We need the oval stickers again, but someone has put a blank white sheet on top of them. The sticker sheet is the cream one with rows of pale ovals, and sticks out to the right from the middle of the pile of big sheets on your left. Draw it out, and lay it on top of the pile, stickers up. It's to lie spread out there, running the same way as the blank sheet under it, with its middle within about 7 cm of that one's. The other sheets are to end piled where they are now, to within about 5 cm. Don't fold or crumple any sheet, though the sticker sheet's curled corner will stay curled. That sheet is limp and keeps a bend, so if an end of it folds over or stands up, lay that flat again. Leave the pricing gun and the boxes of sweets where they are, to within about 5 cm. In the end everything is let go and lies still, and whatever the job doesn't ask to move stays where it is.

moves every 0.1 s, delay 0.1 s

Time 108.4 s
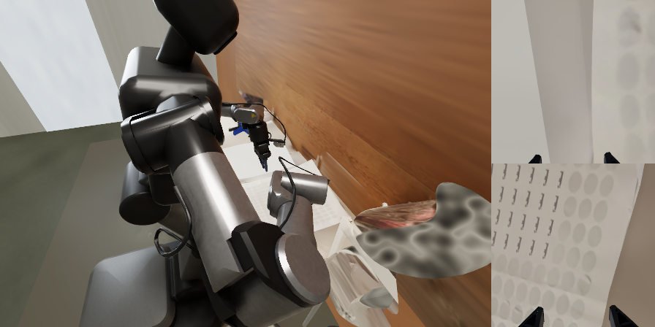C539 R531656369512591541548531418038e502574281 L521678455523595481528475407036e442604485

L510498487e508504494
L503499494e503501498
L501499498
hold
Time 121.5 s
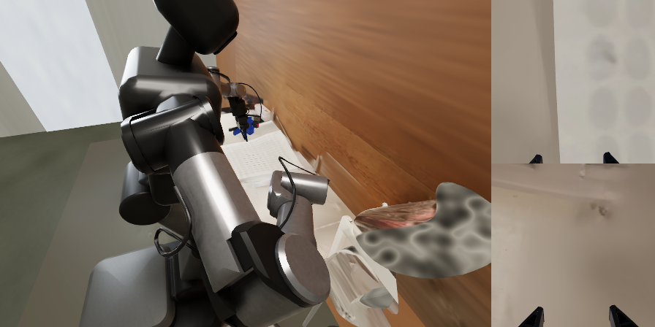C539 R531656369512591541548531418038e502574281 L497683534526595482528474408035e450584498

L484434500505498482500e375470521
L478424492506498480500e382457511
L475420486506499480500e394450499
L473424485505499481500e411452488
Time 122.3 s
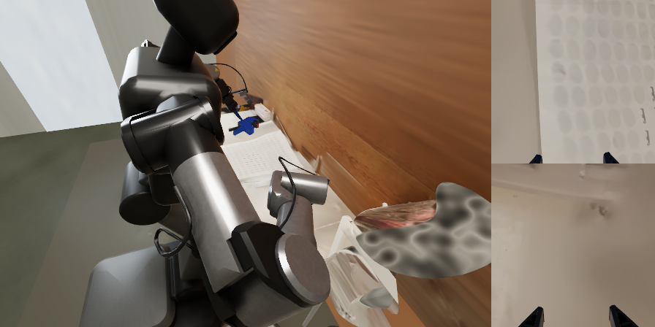C539 R531656369512591541548531418038e502574281 L489649533557582492525474407035e403568500

hold
hold
hold
hold
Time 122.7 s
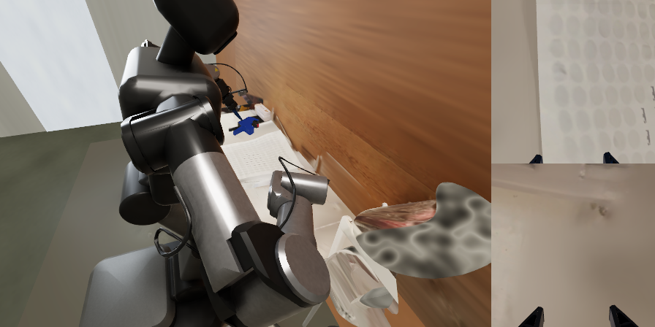C539 R531656369512591541548531418038e502574281 L489649533557582492525474407035e403568500

hold
hold
hold
hold
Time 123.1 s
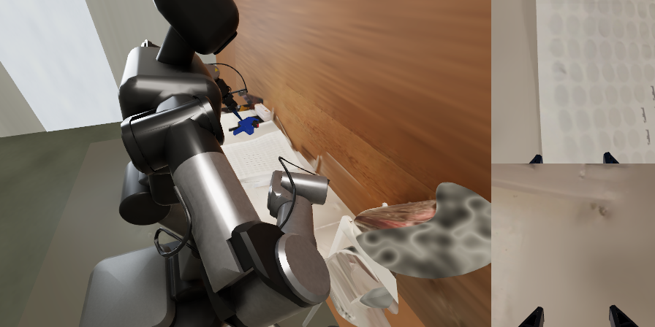C539 R531656369512591541548531418038e502574281 L489649533557582492525474407035e403568500

hold
hold
hold
hold
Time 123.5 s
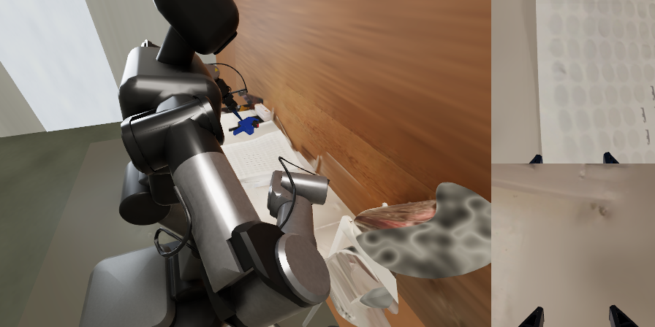C539 R531656369512591541548531418038e502574281 L489649533557582492525474407035e403568500

done
